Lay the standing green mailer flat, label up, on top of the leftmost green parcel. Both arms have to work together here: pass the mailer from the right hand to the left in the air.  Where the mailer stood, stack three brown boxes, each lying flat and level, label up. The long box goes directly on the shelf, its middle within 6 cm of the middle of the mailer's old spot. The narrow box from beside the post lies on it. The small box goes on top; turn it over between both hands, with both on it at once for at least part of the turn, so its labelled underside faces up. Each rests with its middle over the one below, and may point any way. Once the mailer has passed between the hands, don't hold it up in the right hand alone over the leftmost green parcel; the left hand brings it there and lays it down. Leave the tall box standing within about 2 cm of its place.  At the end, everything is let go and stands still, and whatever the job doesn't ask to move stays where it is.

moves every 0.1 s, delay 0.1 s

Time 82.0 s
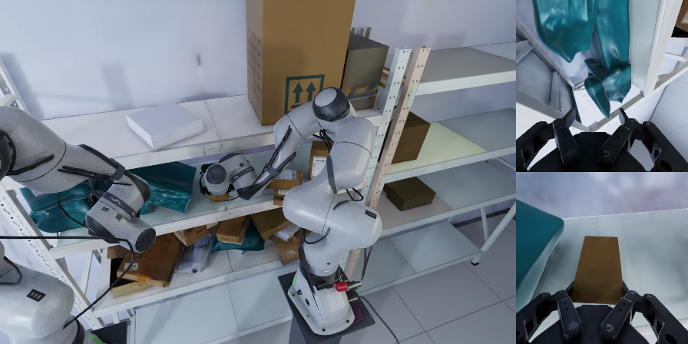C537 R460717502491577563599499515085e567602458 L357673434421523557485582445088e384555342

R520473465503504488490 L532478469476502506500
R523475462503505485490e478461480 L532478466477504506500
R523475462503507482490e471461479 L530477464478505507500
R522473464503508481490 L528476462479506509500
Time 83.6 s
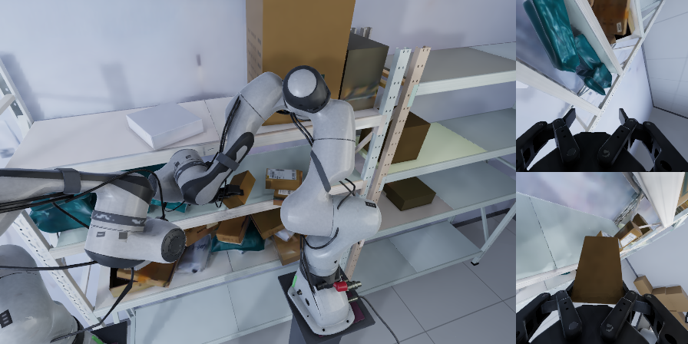C537 R485684458565557550575440471085e535576439 L394650396426539554469552420088e358563304

R513465474505524490490 L537469475513509491500
R513466474505526492490 L538471475515509490500
R513469475506527493490 L539473474518510490500
R512471476506527495490e488496488 L540474474519510491500
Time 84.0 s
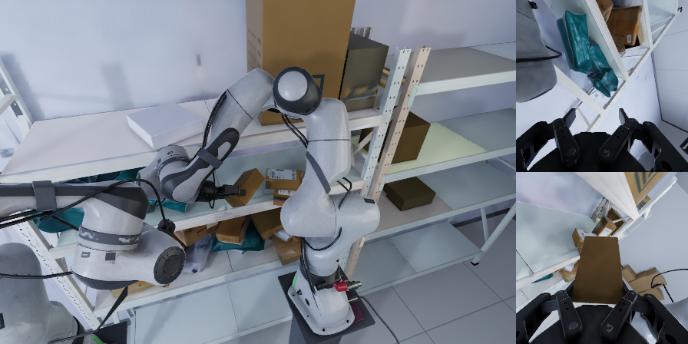C537 R489673449580547537560438449085e528574434 L404643389434537565467564431088e351566301

R511474478507527496490e491494488 L541476474521510491500
R510475478507527498490 L542478473521510491500e504502493
R508476480508526499490 L544482474522510492500e515498493
R507477481508526501490 L547485474522511494500
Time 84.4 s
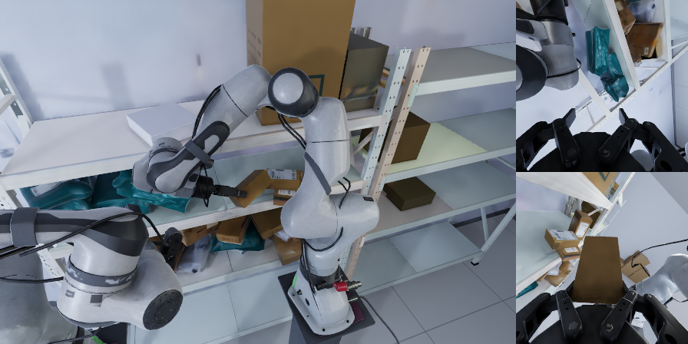C537 R492666440589542519542443429085e526571429 L415637381445528579468580450088e349568299

R505478481506526503490 L549490476522511496500
R505479480505526504490 L551493479521510497500
R504482481503526507490e515478466 L554497483519510500500
R502485481501526510490e517474455 L557501486517510501500
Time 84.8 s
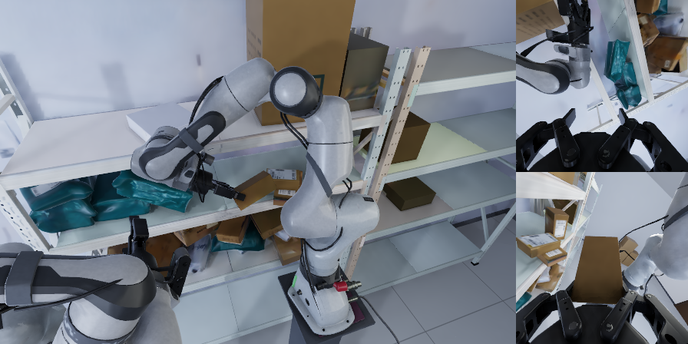C537 R493660432590544500523453415085e528567423 L426634373457511589468591474088e355567296

R499491481501525514490 L559507490514510504500
R498494482503524515490 L560511494511510506500
R499500482504523515490 L560517498506509509500
R500504481504522515490 L559522502502508511500
